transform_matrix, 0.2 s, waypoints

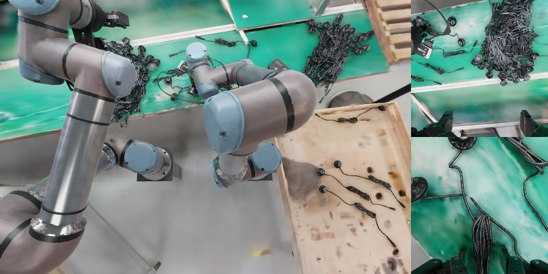R 363 28 22, 1 0 -100, 86 -51 1, 46. L 373 287 443, 53 -1 -85, -1 100 -2, 88. Camera -108 0 986, 23 -1 -97, -1 -100 0
right matrix: 0.507 0.862 0.008 0.363 0.862 -0.507 -0.002 0.028 0.002 0.008 -1.000 0.022; gripper: 0.046
left matrix: -0.851 -0.009 0.526 0.373 -0.017 1.000 -0.011 0.287 -0.526 -0.018 -0.850 0.443; gripper: 0.088

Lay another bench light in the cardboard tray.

right matrix: 0.507 0.862 0.005 0.361 0.862 -0.507 -0.003 0.027 0.000 0.006 -1.000 0.020
